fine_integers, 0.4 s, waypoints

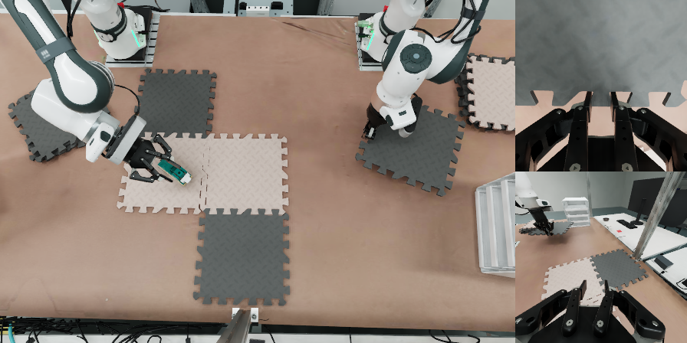R 604 -203 237, 32 73 -60, 92 -40 0, 42. L 418 384 122, 4 0 -100, 93 -37 3, 26. Camera 872 45 1041, -32 -2 -95, -2 100 -1
60424,-20309,23655,-20408,-13399,-10186,4200,41776,38375,12189,25824,17607,496,2592

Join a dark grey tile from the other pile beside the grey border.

60428,-20317,23656,-20402,-13404,-10191,4217,48156,33177,11381,28734,12836,97,0
